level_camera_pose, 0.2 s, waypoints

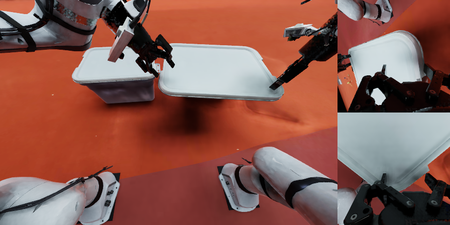R 453 284 305, -10 99 -9, 77 13 62, 88. L -8 260 342, 65 74 -20, -71 68 21, 88. Camera 694, 2 86 50, 100 -2 0
R613571326490599491577513562088 L498565336565574480429568521088

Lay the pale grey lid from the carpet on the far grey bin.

R612572333489599491577514563088 L505565343566573481431569524088
